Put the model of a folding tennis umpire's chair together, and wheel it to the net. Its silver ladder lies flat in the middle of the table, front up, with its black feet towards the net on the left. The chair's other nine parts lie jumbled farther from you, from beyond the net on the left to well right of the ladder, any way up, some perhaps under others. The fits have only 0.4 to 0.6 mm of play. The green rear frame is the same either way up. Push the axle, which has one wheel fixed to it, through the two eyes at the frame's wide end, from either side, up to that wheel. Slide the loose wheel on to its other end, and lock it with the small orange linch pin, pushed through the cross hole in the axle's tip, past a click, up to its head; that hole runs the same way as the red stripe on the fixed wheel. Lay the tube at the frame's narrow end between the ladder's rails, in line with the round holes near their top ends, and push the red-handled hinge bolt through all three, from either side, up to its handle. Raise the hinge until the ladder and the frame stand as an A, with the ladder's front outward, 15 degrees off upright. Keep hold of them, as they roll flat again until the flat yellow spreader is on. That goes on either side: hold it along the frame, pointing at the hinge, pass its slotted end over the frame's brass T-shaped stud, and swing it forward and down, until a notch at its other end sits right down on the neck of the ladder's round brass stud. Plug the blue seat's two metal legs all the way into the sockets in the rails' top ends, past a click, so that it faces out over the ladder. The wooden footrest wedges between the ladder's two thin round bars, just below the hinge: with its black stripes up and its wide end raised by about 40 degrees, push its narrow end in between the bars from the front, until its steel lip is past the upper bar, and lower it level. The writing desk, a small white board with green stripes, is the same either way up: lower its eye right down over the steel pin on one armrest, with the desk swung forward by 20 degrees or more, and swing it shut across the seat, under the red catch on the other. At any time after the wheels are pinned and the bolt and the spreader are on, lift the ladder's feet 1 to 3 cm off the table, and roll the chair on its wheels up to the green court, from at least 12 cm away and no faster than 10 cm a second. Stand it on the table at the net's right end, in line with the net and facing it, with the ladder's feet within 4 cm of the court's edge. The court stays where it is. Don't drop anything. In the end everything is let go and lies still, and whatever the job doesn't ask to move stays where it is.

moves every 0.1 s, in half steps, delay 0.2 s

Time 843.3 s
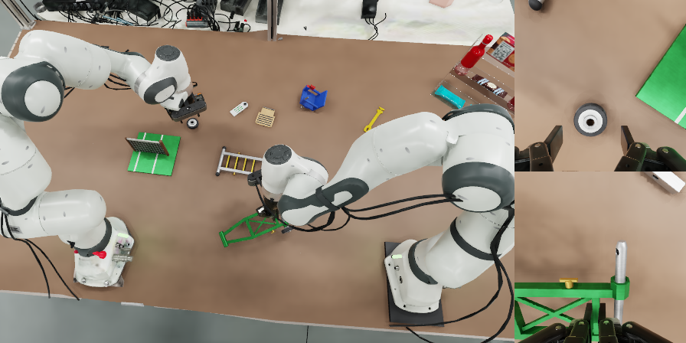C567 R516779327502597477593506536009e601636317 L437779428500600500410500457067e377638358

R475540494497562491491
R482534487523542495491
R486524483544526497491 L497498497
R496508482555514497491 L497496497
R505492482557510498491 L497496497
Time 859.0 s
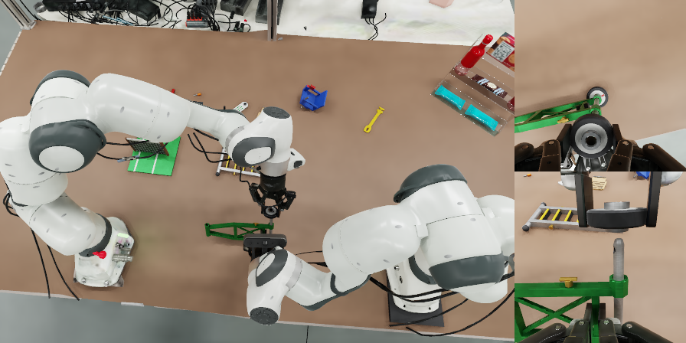C567 R507776314503571571600500496009e583641286 L512754324500588452595486472048e409637339

R504506499 L503504503
R504506499 L503504503
R504506499 L503504503
R504506499 L501504501
R504506499 L503504503
R504506499 L503504503
R504506499 L501504501
R504506499
R504506499
R504506499
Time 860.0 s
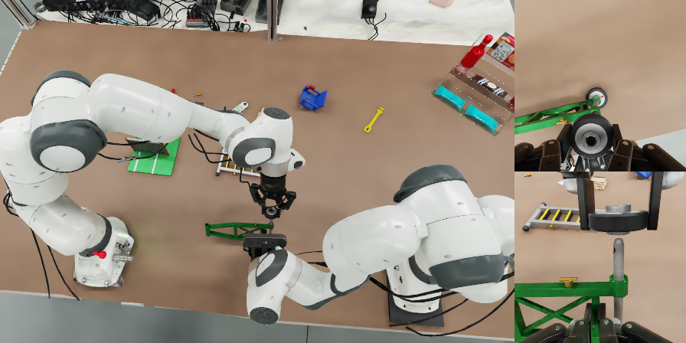C567 R507776314503571571600500496009e583641286 L513755324500588453595485472048e409638339

R504506499
R504506499
R503506497 L497502500
R504506499 L497506500
R503506497 L499508499
R503506497 L497510497
R503506497 L497512494
R503506497 L497512494
R503506497 L496514493
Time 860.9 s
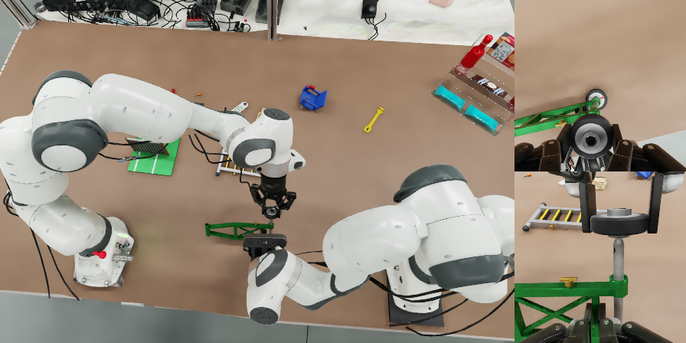C567 R507776314503571571600500496009e583641286 L513755324500588453595485472048e410638339

R503506497 L496514493
R503506497 L494518491
R503506497 L496518490
R503506497 L496516490
R503506497 L496516490
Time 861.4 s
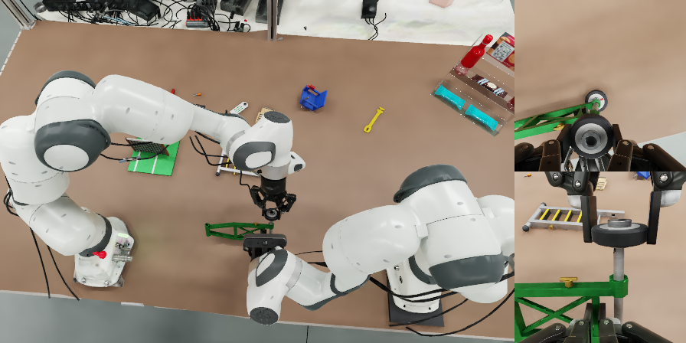C567 R507776314503571571600500496009e583641286 L513758323500588453595485472048e410639340

R503506497 L496516490
R503506497 L496514490
R503506497 L496514490
R503506497 L496516490
R503506497 L496514490
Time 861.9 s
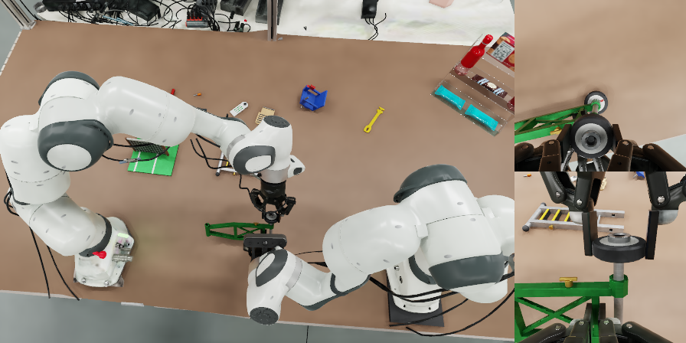C567 R507776314503571571600500496009e583641286 L513760322500588453595485472048e411640340

R503506497 L496516490
R503506497 L496516490
R503506497 L496514490
R503506497 L496514490
R503506497 L496516490
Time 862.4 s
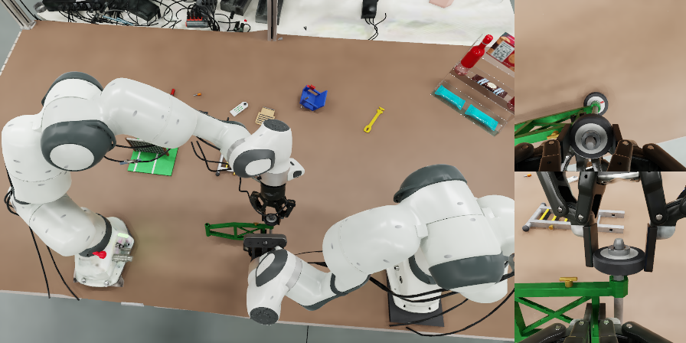C567 R507776314503571571600500496009e583641286 L513763320500588453595485471048e412640340

R503506497 L497512491
R503506497 L496510493
R503506497 L496504496
R503506497 L496504496
R503506497 L496504496
